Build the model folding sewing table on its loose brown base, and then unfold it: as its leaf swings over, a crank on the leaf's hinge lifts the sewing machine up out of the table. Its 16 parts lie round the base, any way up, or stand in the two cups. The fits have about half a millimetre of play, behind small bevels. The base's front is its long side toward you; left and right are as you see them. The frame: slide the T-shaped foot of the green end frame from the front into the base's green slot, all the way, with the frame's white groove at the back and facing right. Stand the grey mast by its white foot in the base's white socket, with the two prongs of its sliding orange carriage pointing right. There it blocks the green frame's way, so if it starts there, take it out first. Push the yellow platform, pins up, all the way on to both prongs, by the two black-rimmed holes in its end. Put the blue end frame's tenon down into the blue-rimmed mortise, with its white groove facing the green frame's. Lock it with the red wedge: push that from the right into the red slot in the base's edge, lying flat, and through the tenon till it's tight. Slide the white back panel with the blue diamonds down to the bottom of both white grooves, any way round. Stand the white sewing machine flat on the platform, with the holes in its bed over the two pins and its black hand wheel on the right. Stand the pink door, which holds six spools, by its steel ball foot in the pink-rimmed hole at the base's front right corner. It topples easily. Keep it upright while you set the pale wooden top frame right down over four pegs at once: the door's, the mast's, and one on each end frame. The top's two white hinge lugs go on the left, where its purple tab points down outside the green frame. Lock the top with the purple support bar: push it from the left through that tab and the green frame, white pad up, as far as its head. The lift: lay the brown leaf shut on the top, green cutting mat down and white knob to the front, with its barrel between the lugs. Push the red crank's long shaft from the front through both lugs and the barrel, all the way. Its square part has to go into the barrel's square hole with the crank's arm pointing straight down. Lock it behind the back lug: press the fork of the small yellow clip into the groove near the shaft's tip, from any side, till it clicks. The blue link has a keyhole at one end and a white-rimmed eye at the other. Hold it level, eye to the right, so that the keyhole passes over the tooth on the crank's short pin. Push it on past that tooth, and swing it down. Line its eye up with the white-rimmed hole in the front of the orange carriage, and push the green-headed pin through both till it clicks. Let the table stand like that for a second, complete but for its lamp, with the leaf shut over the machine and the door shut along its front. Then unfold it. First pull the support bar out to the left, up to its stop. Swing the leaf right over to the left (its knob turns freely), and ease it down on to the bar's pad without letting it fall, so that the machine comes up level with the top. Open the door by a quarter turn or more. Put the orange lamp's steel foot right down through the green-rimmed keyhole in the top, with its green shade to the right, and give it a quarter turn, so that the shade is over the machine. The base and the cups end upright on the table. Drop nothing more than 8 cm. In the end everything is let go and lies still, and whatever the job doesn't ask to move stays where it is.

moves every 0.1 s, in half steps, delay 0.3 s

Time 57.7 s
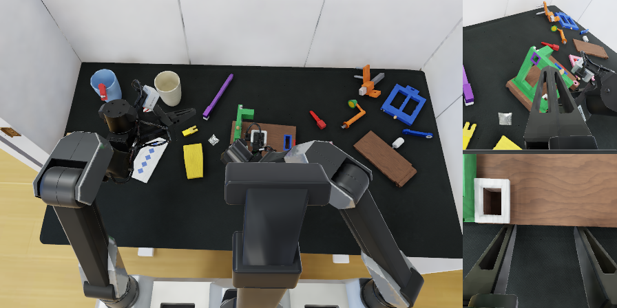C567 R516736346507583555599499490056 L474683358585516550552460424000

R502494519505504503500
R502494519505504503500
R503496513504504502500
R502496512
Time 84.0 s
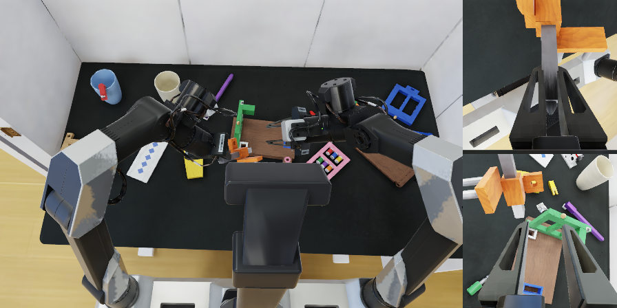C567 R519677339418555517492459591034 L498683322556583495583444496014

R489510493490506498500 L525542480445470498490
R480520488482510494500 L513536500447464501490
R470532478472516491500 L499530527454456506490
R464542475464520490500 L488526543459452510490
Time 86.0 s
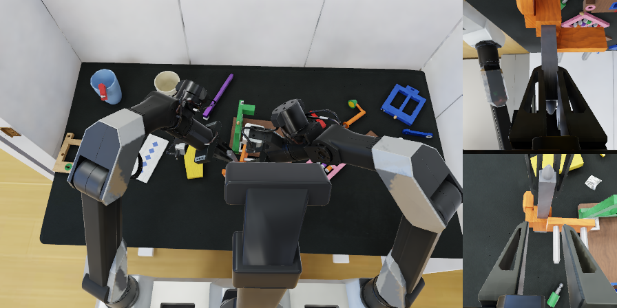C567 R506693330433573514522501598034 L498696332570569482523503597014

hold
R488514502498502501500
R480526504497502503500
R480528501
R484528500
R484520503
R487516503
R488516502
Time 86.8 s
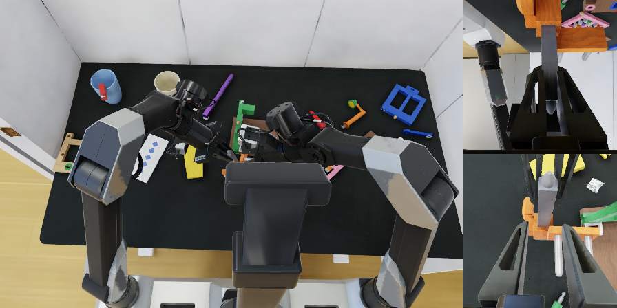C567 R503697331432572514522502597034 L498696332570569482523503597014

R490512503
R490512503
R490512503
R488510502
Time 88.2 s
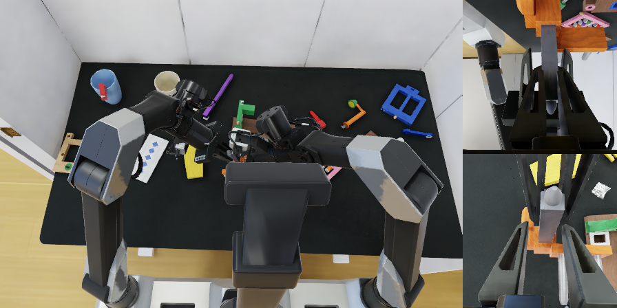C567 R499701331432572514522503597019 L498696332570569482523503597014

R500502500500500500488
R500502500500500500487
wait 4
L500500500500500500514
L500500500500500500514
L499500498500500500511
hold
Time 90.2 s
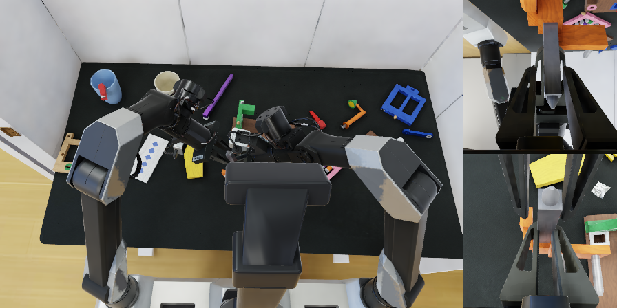C567 R499701331433573514523502597014 L495694332570569480523504597027

L494492505
hold
hold
R503490500502498509490
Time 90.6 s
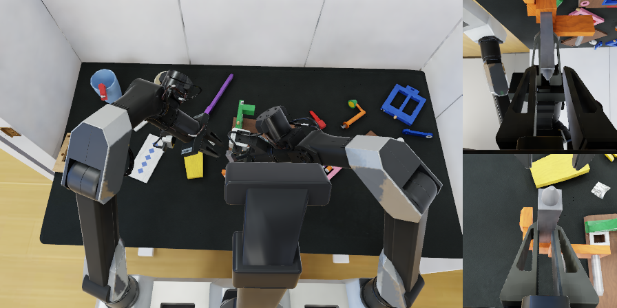C567 R499701331433573514523502597014 L491689333570569482523503597027

R507478499504496520490
R516486510499494527490
R526502525494494528490
R527522550498496517490
R522530565505498509490
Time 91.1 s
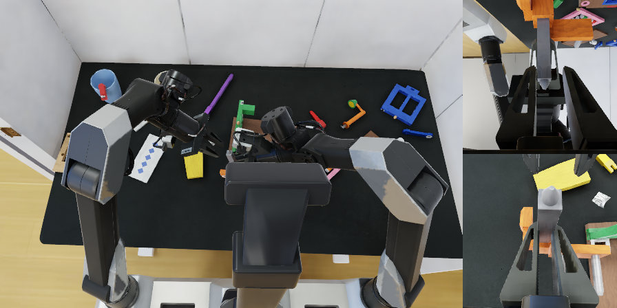C567 R500697332421561510517506598014 L491689333570569482523503597027

R514528566505498506490
R508518545
R509514537504500505490
R508514532505498506490
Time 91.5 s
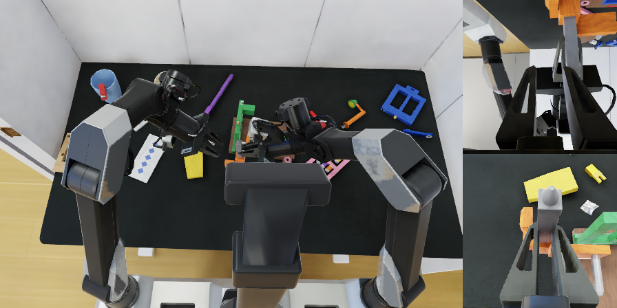C567 R504702342417555510515505599014 L491689333570569482523503597027

R508516532505498503490
R509516527
R506512521501500502490
R503506510
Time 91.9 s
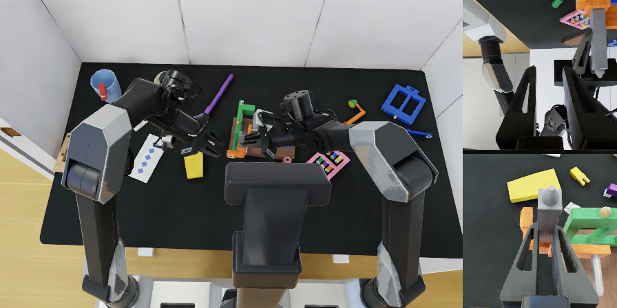C567 R505704348415552511514502599014 L491689333570569482523503597027

R502508509503500500490
R502510509
R503514510501498502490
R504514512
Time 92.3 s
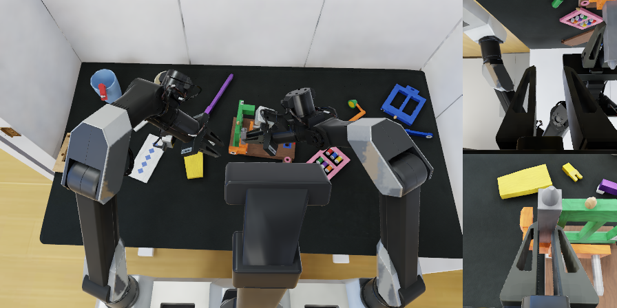C567 R506705350415551511514501599014 L491689333570569482523503597027

R503514510503500500490
R501508507
R500504503
hold
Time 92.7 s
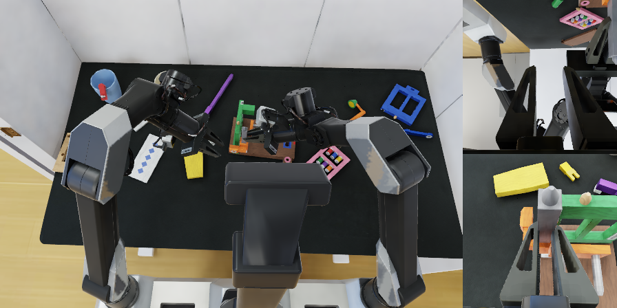C567 R507707352415551511513500599014 L491689333570569482523503597027

R500504500
R500504500
hold
hold
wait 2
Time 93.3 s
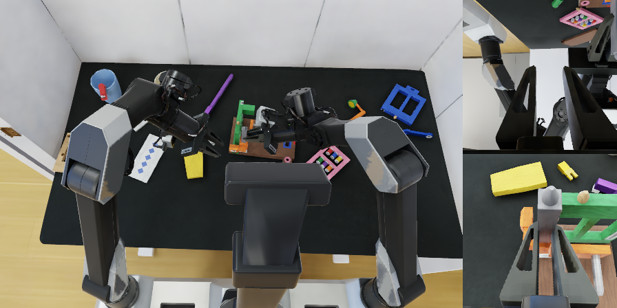C567 R506708352415551511513500599014 L491689333570569482523503597027

L503518497505500509500
L506538495509500521500
L509554492516498533500
L511562494524498540500
L512560496532494543500
L510558497539490545500
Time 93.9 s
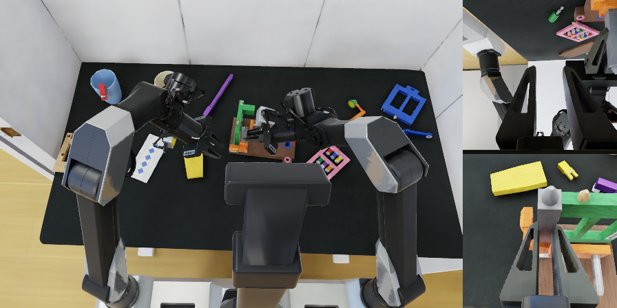C567 R507708352415551511513500599014 L491696334560580489521499598027

L510540497545486540500
L510526497548484534500
L509508495549482525500
L506498495548480521500
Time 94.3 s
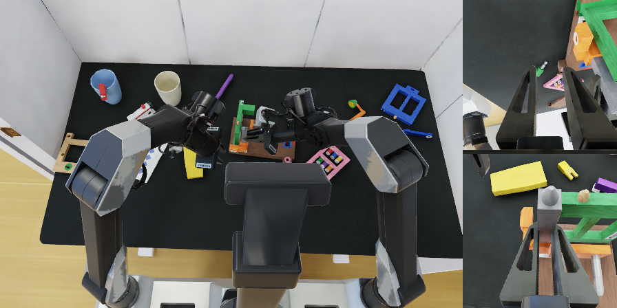C567 R507708352415551511513500599014 L491708337526594523514473595027

L505488491540484514500
L506484488533488509500
L502486490527490504500
L500490490518492501500
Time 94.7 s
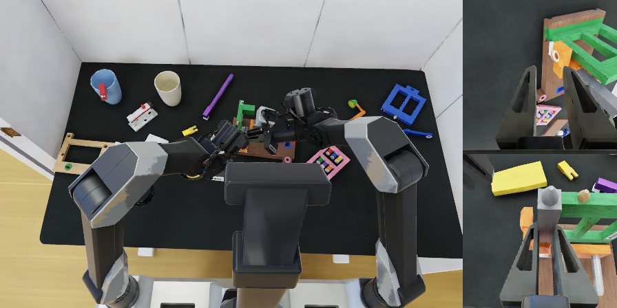C567 R507708352415551511513500599014 L492707337508583555507445583027

L498494494508496501500
L499498496
hold
hold
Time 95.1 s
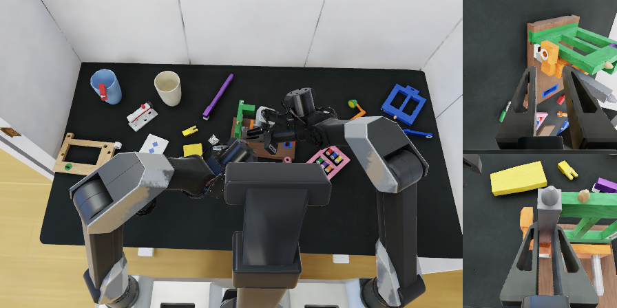C567 R507708352415551511513500599014 L492705336504577563504436577027

R501502504
R500502510
R499502514
R497502515
R498500507
hold
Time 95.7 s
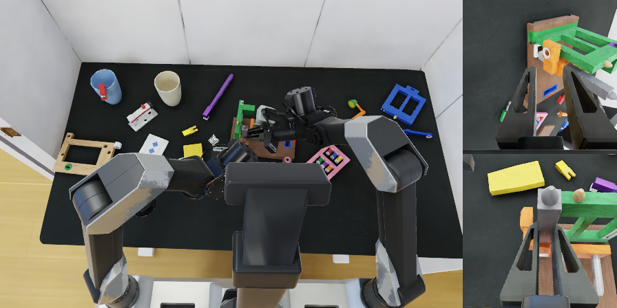C567 R507708355415551512513499599014 L492705336504577564504436577027

hold
hold
hold
R498502501
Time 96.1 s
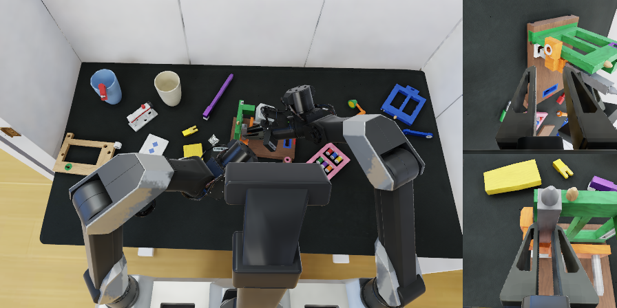C567 R506709355415551512513500599014 L492705336504577564504436577027

R498508501
R500514500
R500514500
R502512499
R500506500
hold
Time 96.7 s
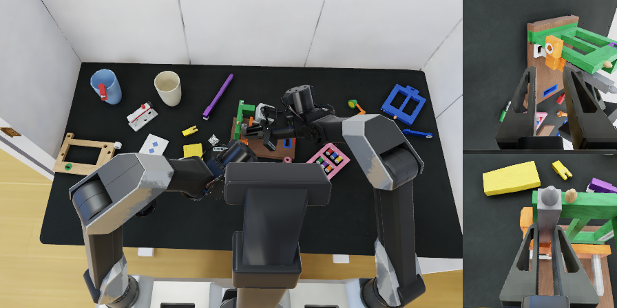C567 R506710355414550512513499599014 L492705336504577564504436577027

hold
hold
R500510500
R500516500
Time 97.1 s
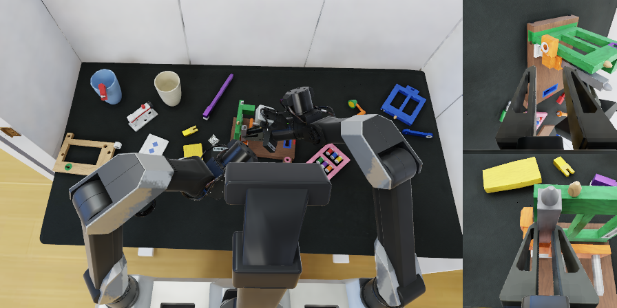C567 R506711355415551512513499599014 L492705336504577564504436577027

R500516500
R500522500
R500520500
R500526500
R502532499
